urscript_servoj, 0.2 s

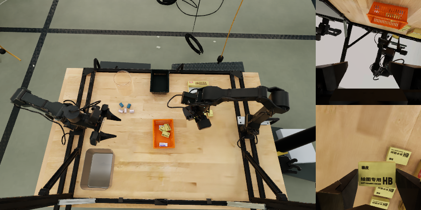R joints -11 94 67 -60 -1 -28, 53 -171 86, 1 5 -100, 96 29 2, 40. L joints -20 20 14 -6 -11 -17, -57 211 200, -15 -97 -21, 96 -10 -25, 80. Camera -295 25 1009, 40 0 -92, 2 -100 0
servoj([-0.1911, 1.6415, 1.1607, -1.0393, -0.0185, -0.4822]) # right
rq_move(126) # right
servoj([-0.3409, 0.3560, 0.2465, -0.1088, -0.1922, -0.3036]) # left
rq_move(0) # left

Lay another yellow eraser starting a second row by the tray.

servoj([-0.2685, 1.5031, 0.9465, -0.9504, -0.0735, -0.4411]) # right
rq_move(255) # right
